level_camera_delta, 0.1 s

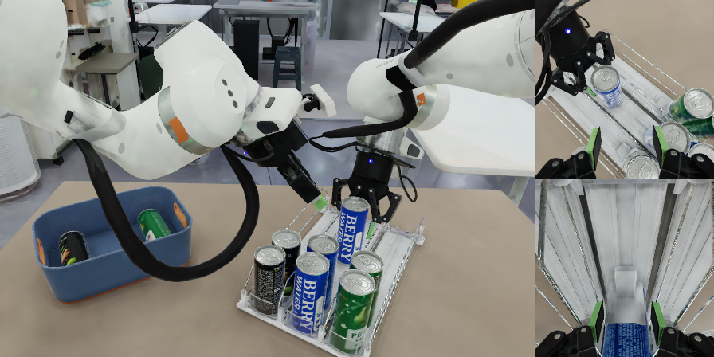R 195 498 678, -22 91 -37, 86 0 -51, 53. L 91 365 596, 61 78 13, 22 -1 -98, 63. Camera 562, 1 49 87, 100 -3 0

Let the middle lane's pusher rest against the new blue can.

R499502501500500500509 L479506482496493517501
